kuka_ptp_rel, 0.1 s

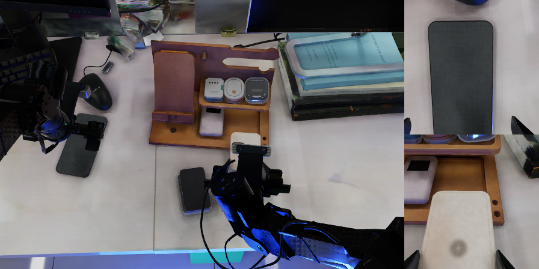R joints 45 96 40 16 42 29, 360 -121 52, 86 -9 -50, -10 -100 0, 66. L joints -7 110 86 -49 1 5, 424 247 69, 26 -5 -97, -21 -98 0, 87. Camera -14 -13 854, 49 -2 -87, -3 -100 1

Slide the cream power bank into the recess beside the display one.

R: PTP_REL {A1 -0.22, A2 0.30, A3 0.15, A4 0.03, A5 -0.28, A6 -0.15}
R: GRIP(45.3)
L: GRIP(87.8)
